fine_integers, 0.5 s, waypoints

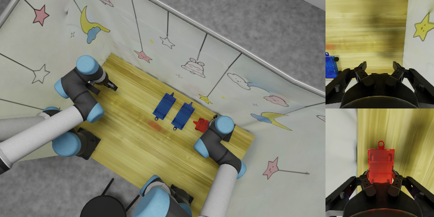R 437 -260 81, -1 0 -100, -99 -12 1, 68. L 352 332 162, 0 0 -100, 4 100 0, 84. Camera 263 -78 1202, 12 9 -99, 51 -86 -1
43689,-26005,8105,23457,-20773,-34,6849,35153,33169,16243,-604,-31394,-47,8439

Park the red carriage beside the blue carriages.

42065,-25045,11204,21845,-22545,84,5500,35150,33170,16251,-606,-31396,-52,8452
